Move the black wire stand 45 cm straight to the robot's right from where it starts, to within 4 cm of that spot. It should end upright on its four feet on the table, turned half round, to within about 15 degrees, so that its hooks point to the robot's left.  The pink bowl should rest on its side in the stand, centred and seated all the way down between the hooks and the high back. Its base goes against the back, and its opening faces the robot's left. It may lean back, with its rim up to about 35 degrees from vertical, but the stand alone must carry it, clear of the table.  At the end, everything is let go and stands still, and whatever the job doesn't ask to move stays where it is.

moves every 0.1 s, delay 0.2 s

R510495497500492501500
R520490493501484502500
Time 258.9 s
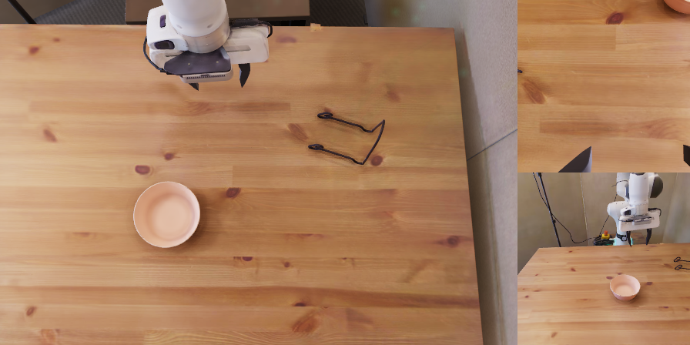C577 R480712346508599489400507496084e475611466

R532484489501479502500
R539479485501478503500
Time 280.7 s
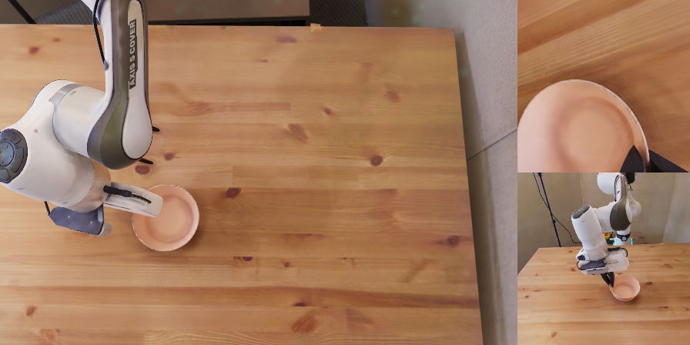C577 R441730288529596492408530524005e455631402

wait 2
R499490500
R499479500
R499464502502498506496
R499451503503497511496
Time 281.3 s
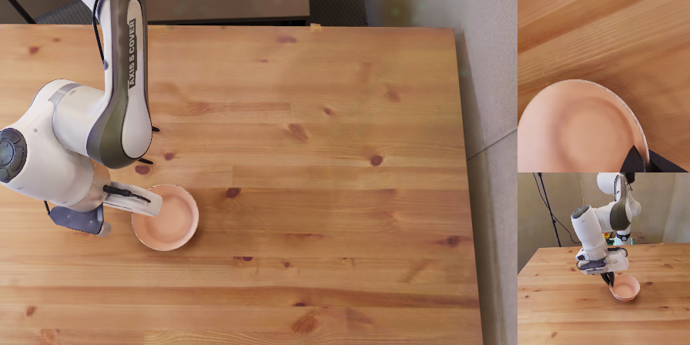C577 R441730288528596492408530524005e455630402

R498446507505497517496
R498446509506498521496
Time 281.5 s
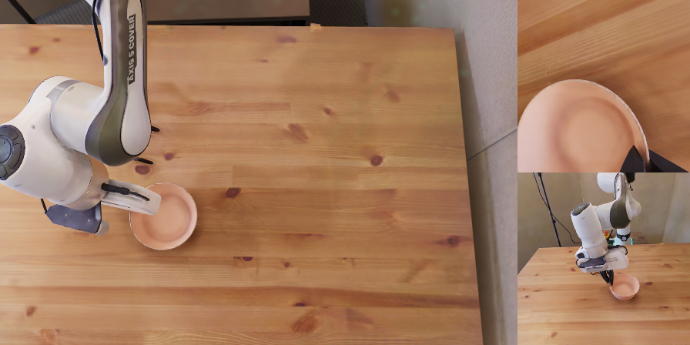C577 R440725289525597493406526522005e456629404

R496452514507499524496
R493457518507499525496
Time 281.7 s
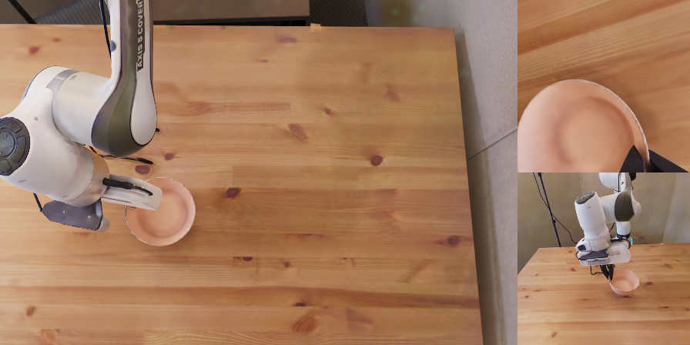C577 R440718290516599495403516519005e458627406

R489463524506500526496
R487466529506500526496
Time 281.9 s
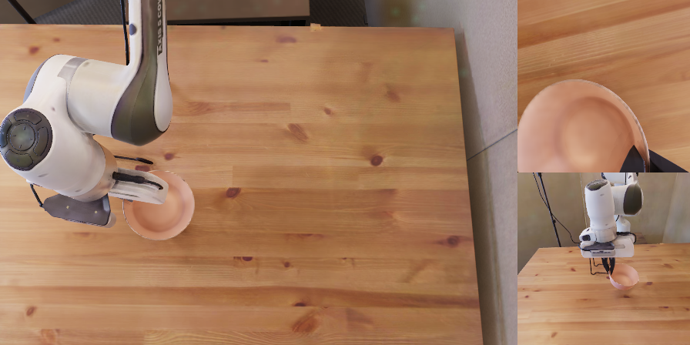C577 R439712292503600498402503517005e461625409

R485471535506500526496
R485473538506500526496
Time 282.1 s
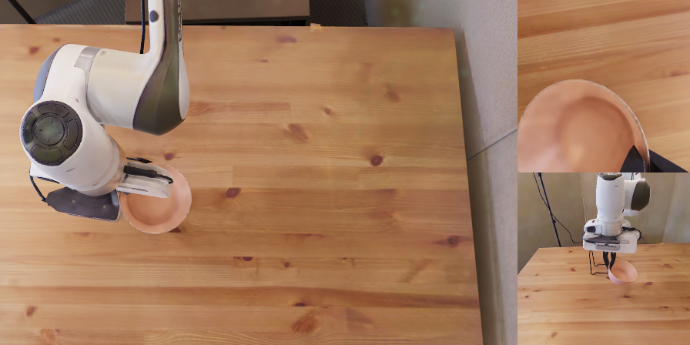C577 R438707295490599500402490515005e463623411

R485475540505500527496
R485476541505500527496
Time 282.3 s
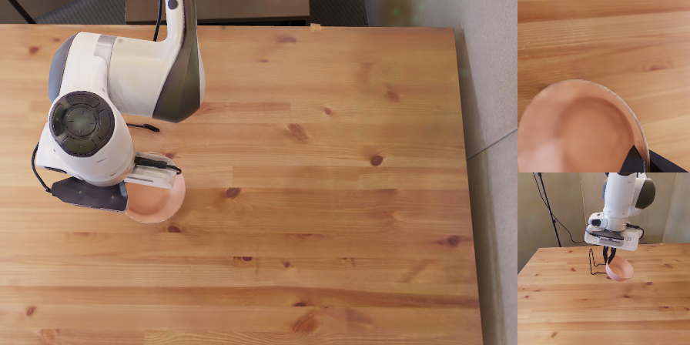C577 R436704300477597503404477512005e466620415

R486476542505500527496
R486475542504500526496
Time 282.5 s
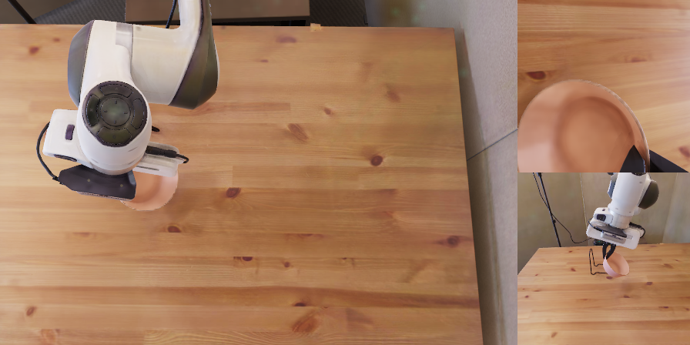C577 R433702305464593505407464509005e468618418

R484477542503500526496
R484479540503500526496
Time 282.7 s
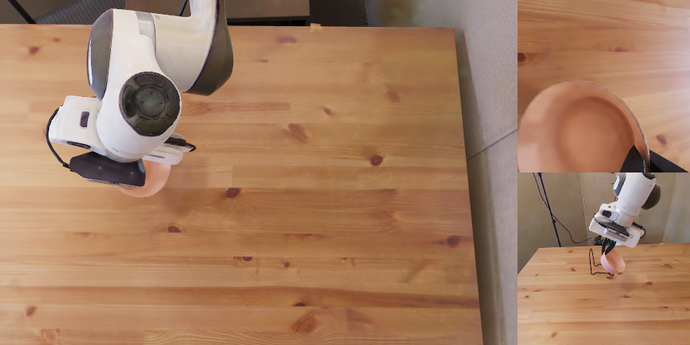C577 R432700311452587508413452506005e469617422

R488483531501501519496
R489491524500502514496
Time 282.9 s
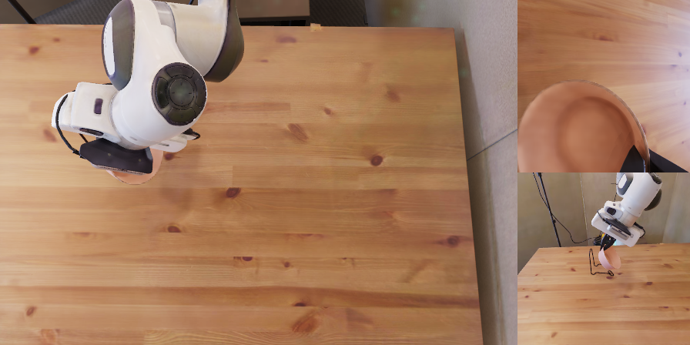C577 R429698316441581509419441503005e470615426

R488495519499502511496
R487498516499502509496
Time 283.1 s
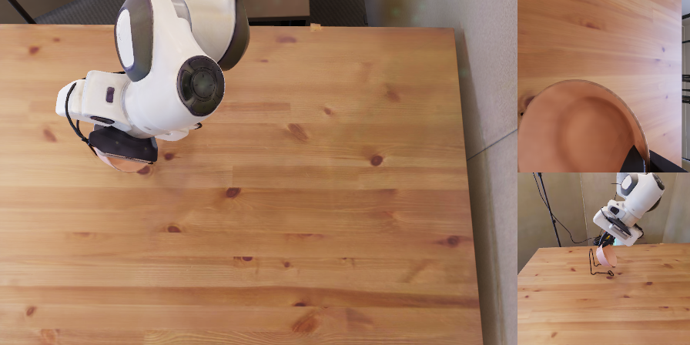C577 R428698320436576509424435502005e471614429

R489499512499502508496
R492496507498502506496
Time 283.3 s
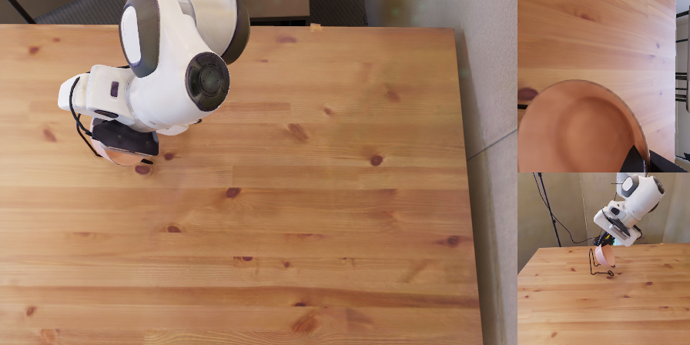C577 R426699323433573510426432501005e471614430

R493495502497502505496
R494495498496502503496
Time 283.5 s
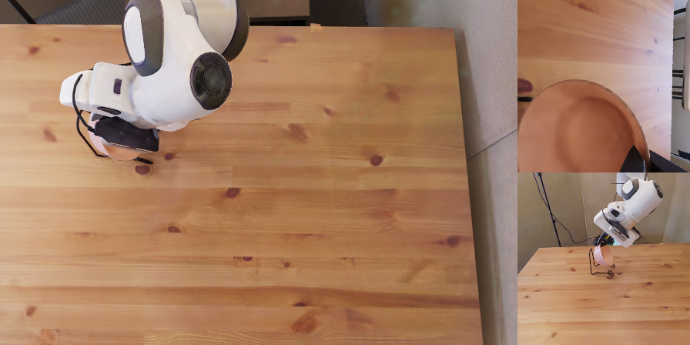C577 R425700325431572511428431500005e471613431

R494497497496502503496
R493498495496502502496
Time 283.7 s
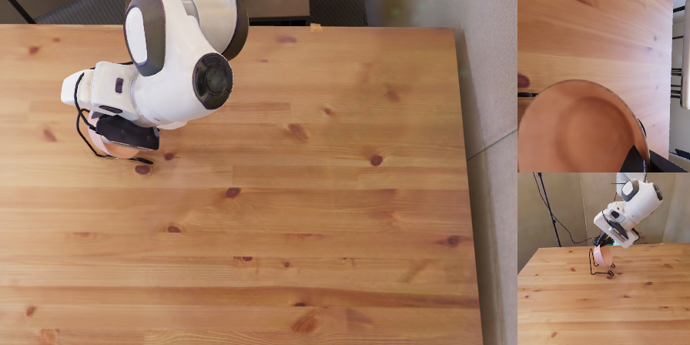C577 R425701326430571511429430499005e471613431

R492499494496502502496
R493498493496502502496
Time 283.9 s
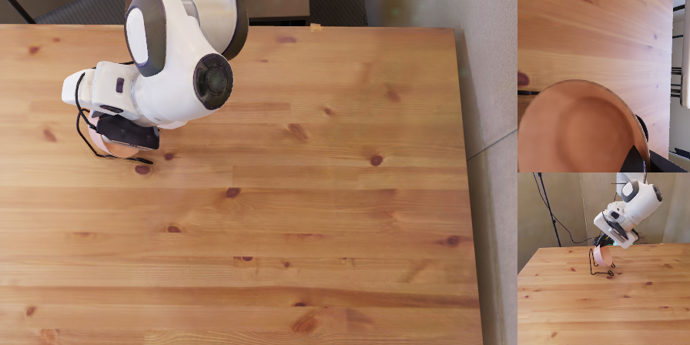C577 R425702327430571512429430499005e471613431

R493497492495502502496
R495495491495501502496
